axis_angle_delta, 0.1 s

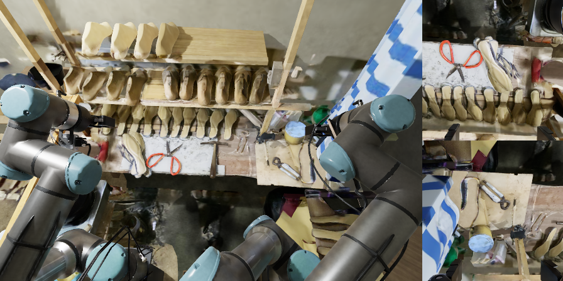R 374 -362 406, 46 3 -89, 0 100 3, 88. L 377 362 423, 49 0 -87, 0 100 0, 88. Camera -91 -33 1047, 56 4 -83, 4 -100 -1

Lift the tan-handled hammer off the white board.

right position: 0.9 0.2 -0.7; rotation: 0.12 0.99 0.00 0.6
